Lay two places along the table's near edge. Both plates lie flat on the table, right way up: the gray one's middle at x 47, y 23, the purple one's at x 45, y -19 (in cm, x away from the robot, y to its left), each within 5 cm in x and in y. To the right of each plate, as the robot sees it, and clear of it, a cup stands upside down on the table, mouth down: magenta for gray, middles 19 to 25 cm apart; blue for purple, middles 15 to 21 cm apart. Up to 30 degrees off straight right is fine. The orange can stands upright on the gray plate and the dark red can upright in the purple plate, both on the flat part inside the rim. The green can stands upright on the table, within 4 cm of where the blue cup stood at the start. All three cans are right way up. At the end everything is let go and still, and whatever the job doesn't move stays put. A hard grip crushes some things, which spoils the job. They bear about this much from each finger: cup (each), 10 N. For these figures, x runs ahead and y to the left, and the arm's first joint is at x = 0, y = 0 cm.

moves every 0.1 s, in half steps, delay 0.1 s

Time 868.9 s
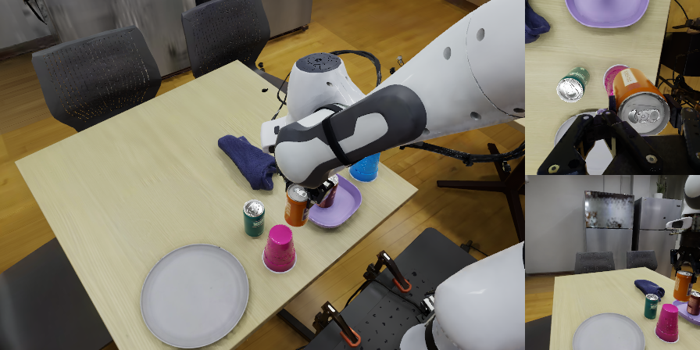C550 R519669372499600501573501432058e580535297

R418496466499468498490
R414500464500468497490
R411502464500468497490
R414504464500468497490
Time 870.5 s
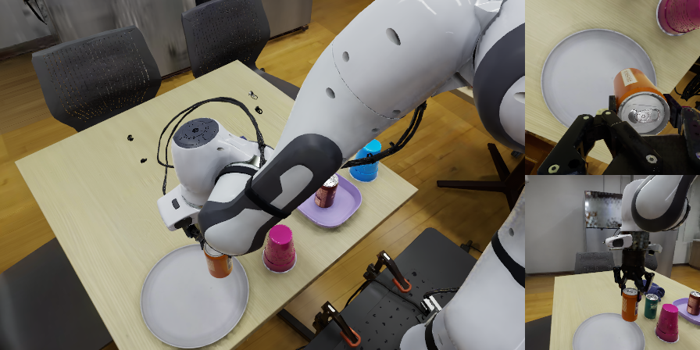C550 R474685347500600499595499469058e559544321

R421568476
R430568482
R439566488
R455548496
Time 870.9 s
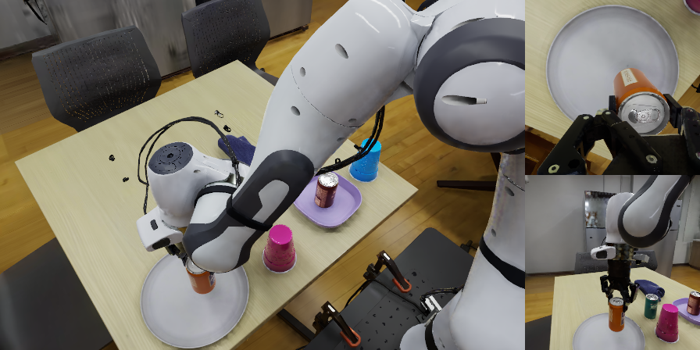C550 R465693342500600498595499469058e551549327

R467544502
R476540508506502501490
R482538509506502501490
R485534506506502501490
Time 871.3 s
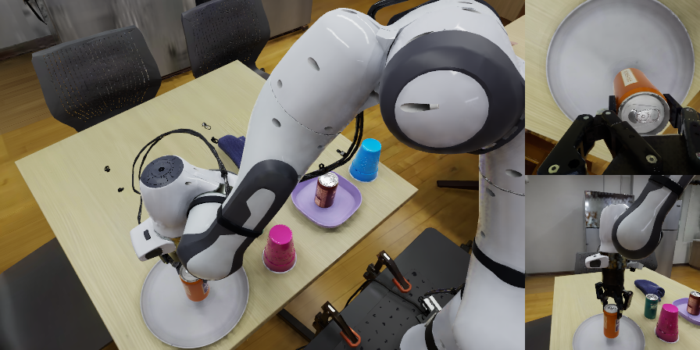C550 R463699342501600497595498468058e546554330

R485530503506502501490
R486524505507502502490
R486522505507502502490
R489522506507502502490
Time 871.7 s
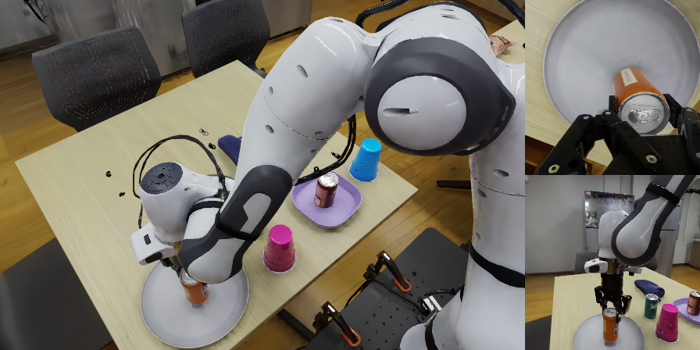C550 R462702342501600497595498468058e544556331

R489524506507500502490
R489520506506500501490
R489516506
R489510506506502501490
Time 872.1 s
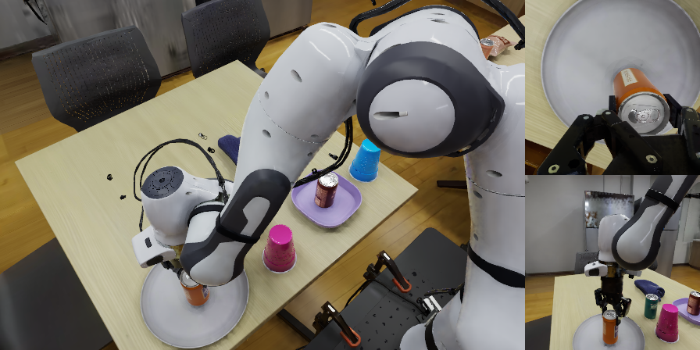C550 R462705342501600497595498468058e543557331

R490506507507500502490
R492506506507500502490
R492504506507500502490
R495504504
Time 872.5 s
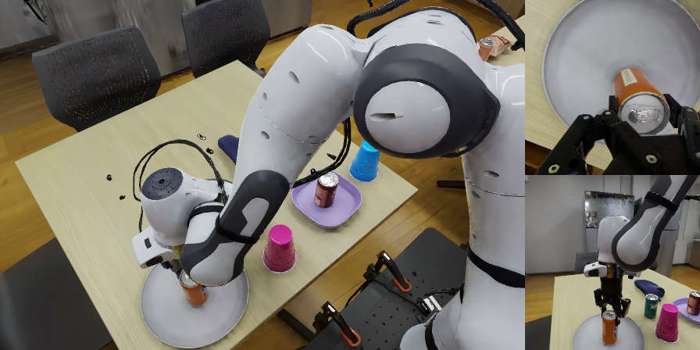C550 R461705342500600499595499468058e542558331

R496504501
hold
hold
hold
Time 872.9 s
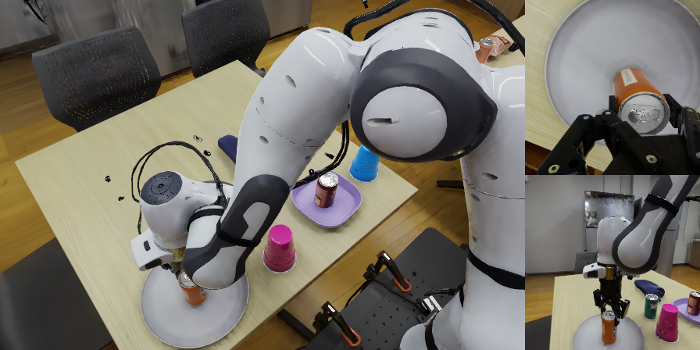C550 R461706342500600500595500468058e541558331

hold
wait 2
R500498500500500500530
R500498500500500500530
R500498500500500500530
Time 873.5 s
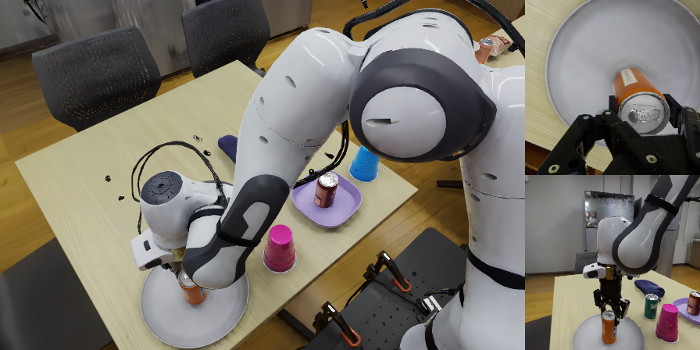C550 R460705342500600501595501467065e541558331

R502498499499500498522
R506490498499500498513
R506480498499500498505
R507454500
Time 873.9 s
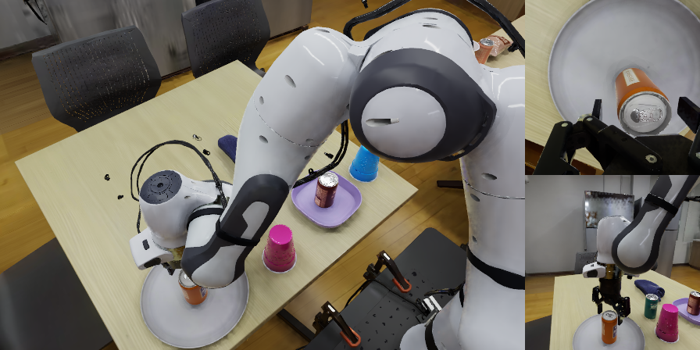C550 R460705343499600501595501467087e542557330

R510430500
R526420515
R544422530
R567444547
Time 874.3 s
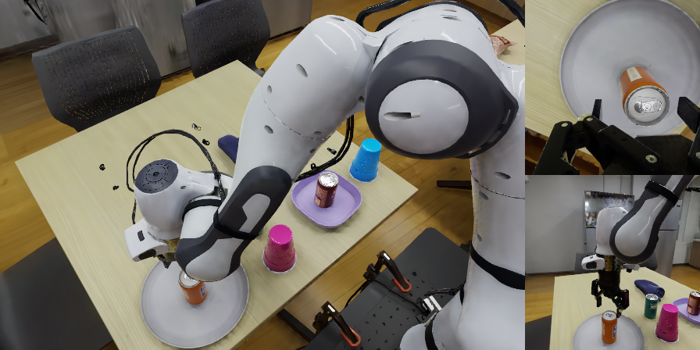C550 R459696346498600502594502467087e546554329

R581466557496498495500
R584482553496498495500
R582490551495498496500
R580492551495498496500
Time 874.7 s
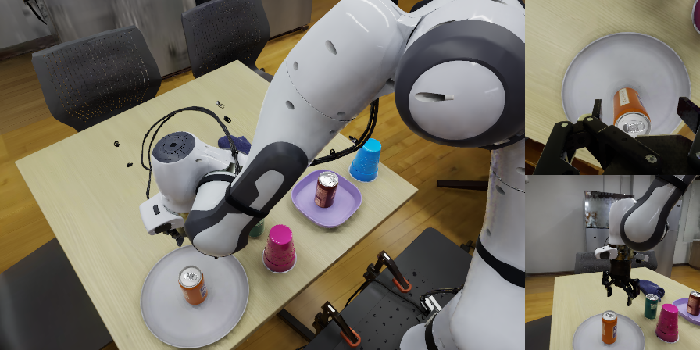C550 R468693357499600502594502466087e552550330

R573492548
R574492553
R575492554
R572492554
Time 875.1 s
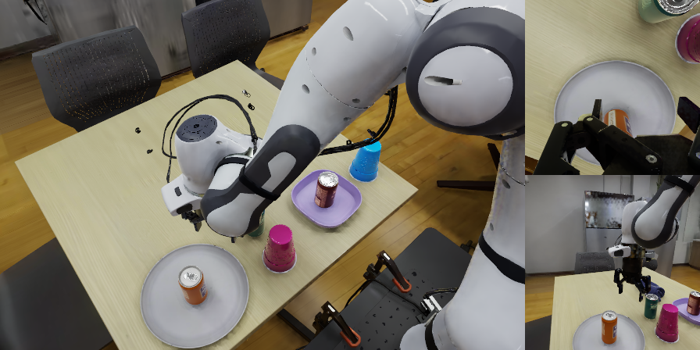C550 R477693366500600501594500466087e556549332

R573492555
R573494558
R569494553
R564494547
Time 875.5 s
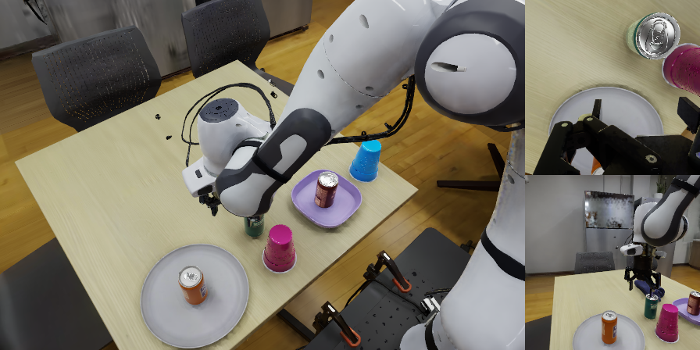C550 R486692377501600501594500466087e560548333

R556494539
R546496528
R540496520
R532496513
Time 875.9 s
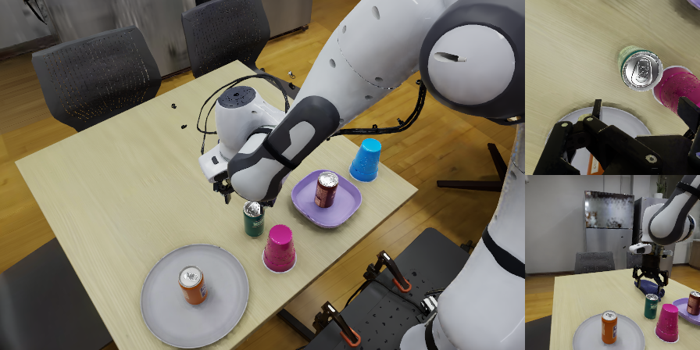C550 R492692384501600501594499466087e563548335

R528496507
R524494505
R524494505
R524494505
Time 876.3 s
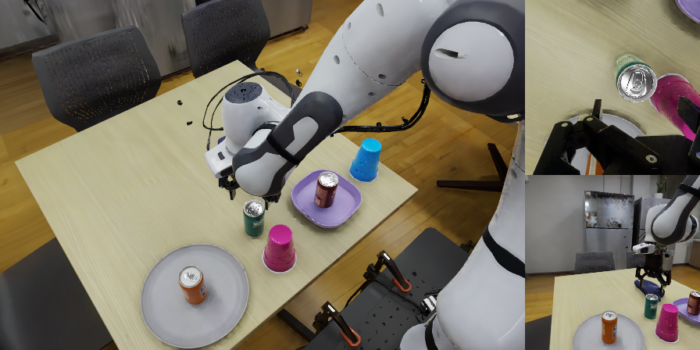C550 R494692387501600501594499466087e564548336

R525494507
R522496506
R518496501
R515496497
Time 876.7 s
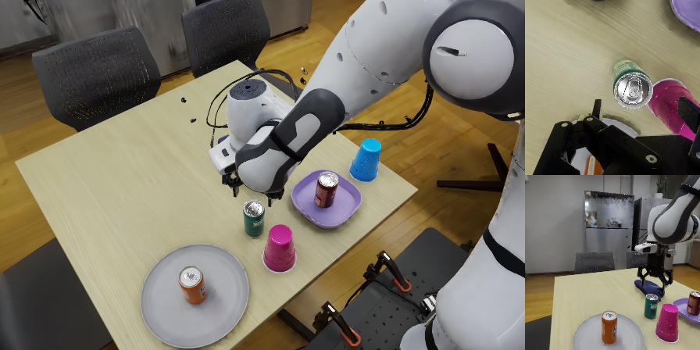C550 R496692389501600501594499466087e564548336

R510496493
R510496493
R510496493
R510496493
R510496493
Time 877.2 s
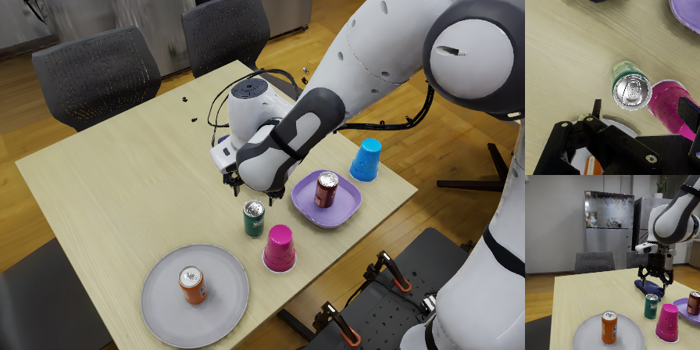C550 R497692389500600500594500467087e564548336

R508496494
R506496495
R502498496
hold
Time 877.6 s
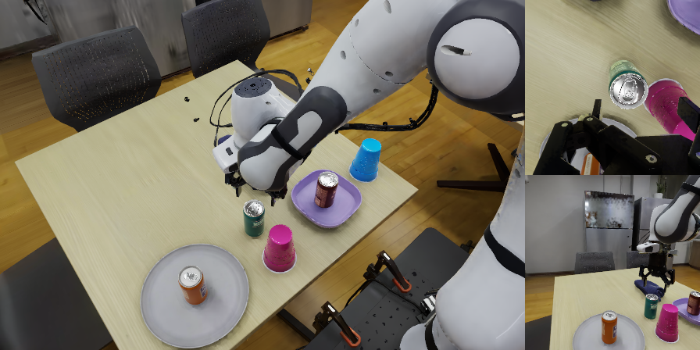C550 R498692388500600500594500467087e565547335

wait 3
R494508502
R489514506
R486534508
R483554510
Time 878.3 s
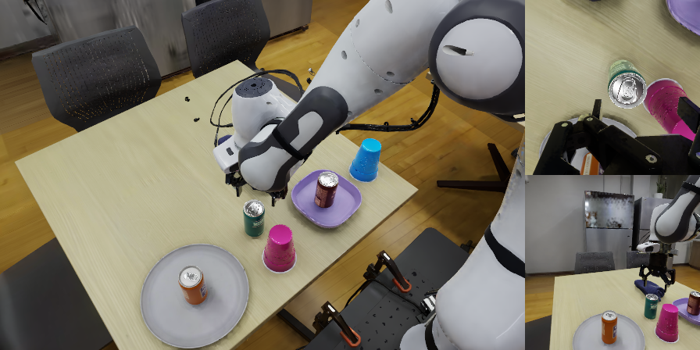C550 R498692388500600500594500467087e565548336

R483572510
R485584513
R485578513
R485570513
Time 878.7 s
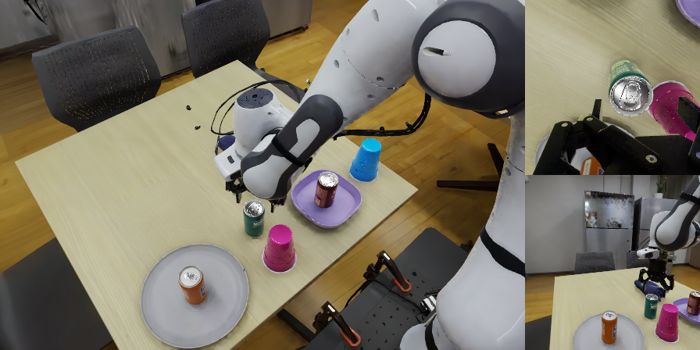C550 R497700388499600499595501468087e562551340

R485552513
R486538515
R488524514
R489516516
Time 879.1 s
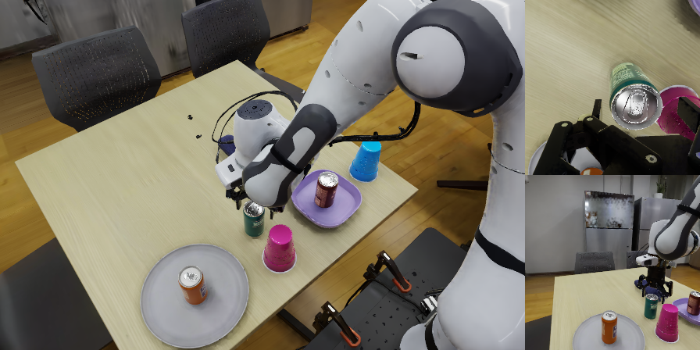C550 R497706388499600499595501468087e560554343

R489514513503502498460
R489514513503502498460
R491514512503500498460
R492514509502500499460
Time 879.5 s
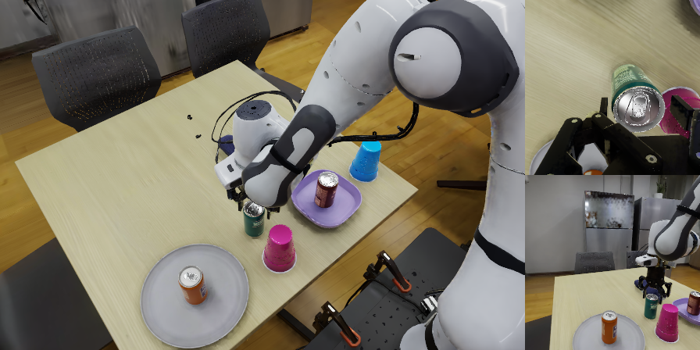C550 R496706389499600500595500468065e560555344

R495510506502500499460
R498508504500500500460
R500508500499500498460
R502508499499500498460
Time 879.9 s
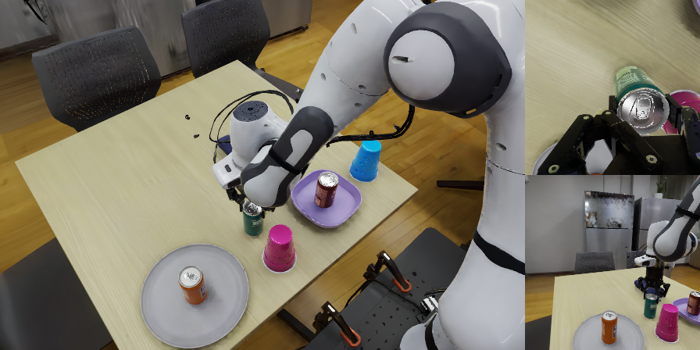C550 R495706390499600501595501468058e559556344

R502508499
R502508496
R502508496
R502508496
R502498496
R502490496
R502468499
R502446499
R493434518497506500490
R486424535497510500490
R491434529497508500490
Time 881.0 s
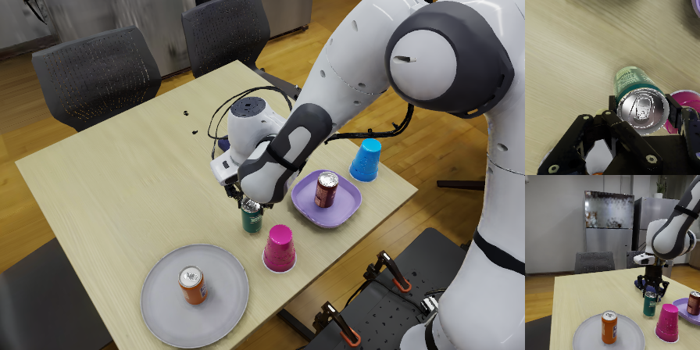C550 R494703393500600501594501465058e559555343

R496450515
R503466498
R504472489
R506474488
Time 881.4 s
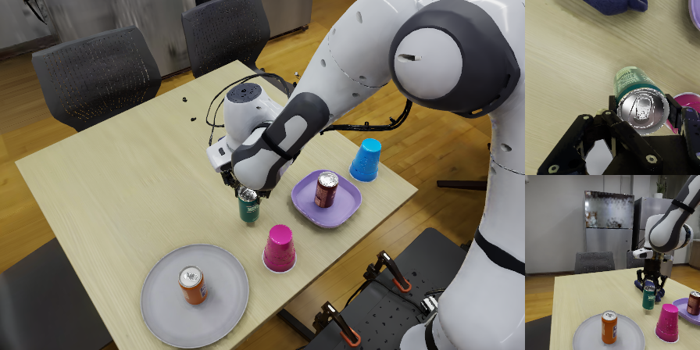C550 R493700396500600502593501463058e560554343

R506474488
R507474492
R506480495
R506488495
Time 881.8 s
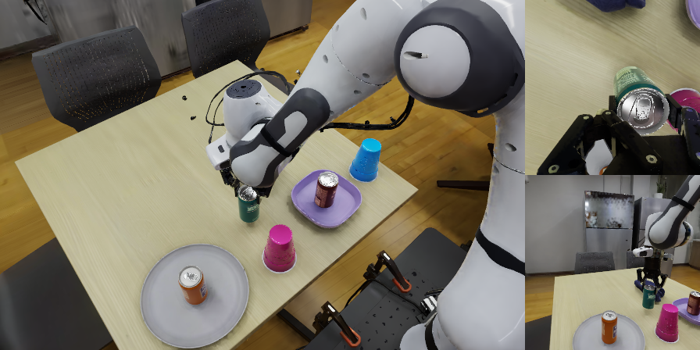C550 R493697395500600500593500463058e561553342

R505496494
R505502494
R502504496
hold
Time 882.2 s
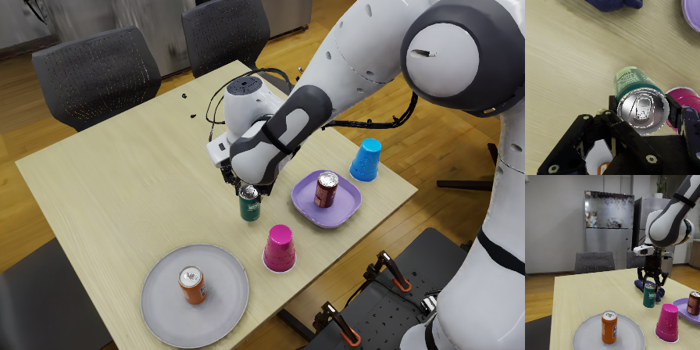C550 R493696394500600500593500463058e562552341

hold
hold
hold
hold
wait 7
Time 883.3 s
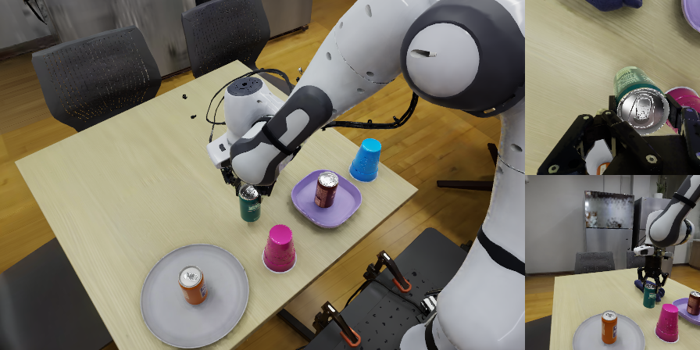C550 R493696395500600500593500463058e562553341

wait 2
R495502514500504500490
R491502524500508500490
R478502551500514500490
R467506574500520500490
R469510570499518498490
R466514575496520495490
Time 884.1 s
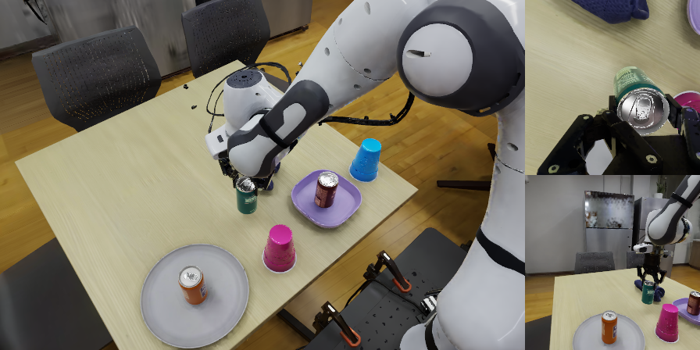C550 R490694403498600502591503458058e561555343

R462518577496522495490
R462516573496522495490
R463528567496520495490
R467536557496518495490
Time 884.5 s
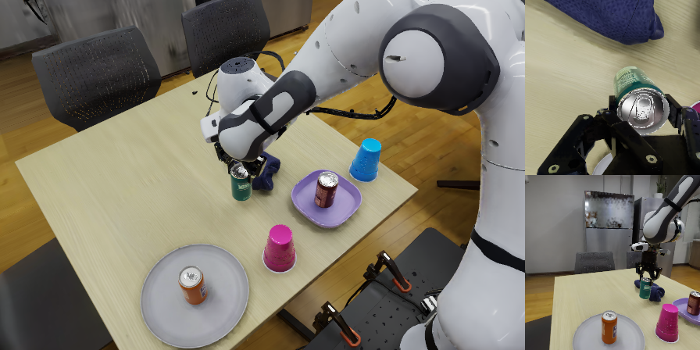C550 R486695413498600501586503450058e558560348

R473538545496514495490
R480544530498510494490
R486544518498508494490
R492542509498506494490
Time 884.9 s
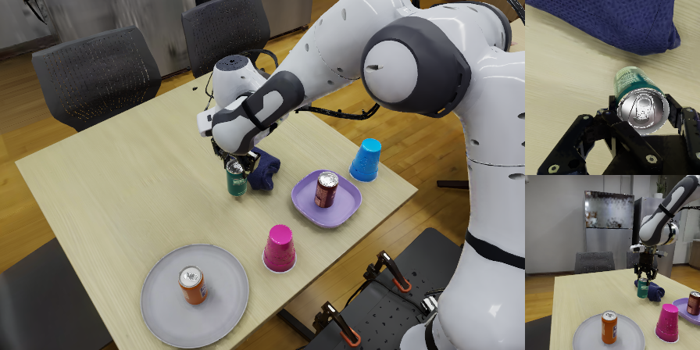C550 R483699418497600501584503446058e556565352

R493536508498504494490
R496532508499504496490
R496524508501504494490
R498524507
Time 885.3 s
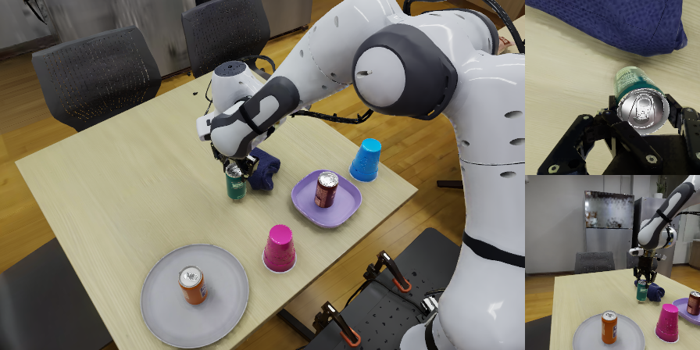C550 R483703418498600499583501445058e554568354

R496526508
R496526508
R496524508
R496518508
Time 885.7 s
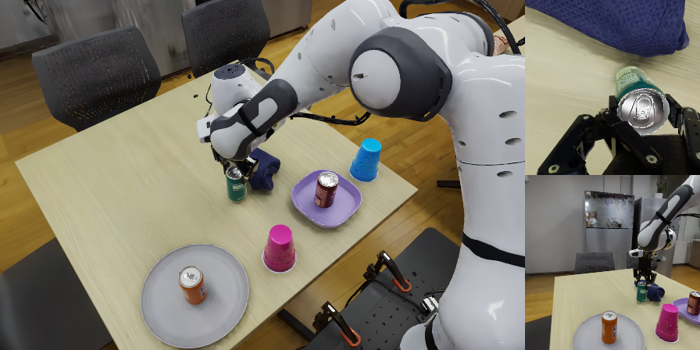C550 R483705418499600499583501445058e553569354

R496514508
R496512508
R496512508
R498512507
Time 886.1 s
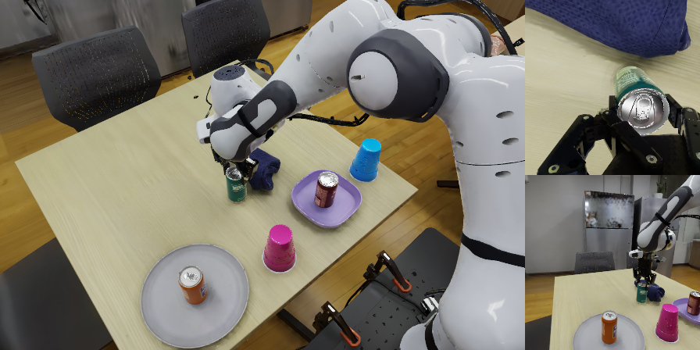C550 R483706418499600499583500444058e553570355

R499508506
R501504504
R504504502
R504504499
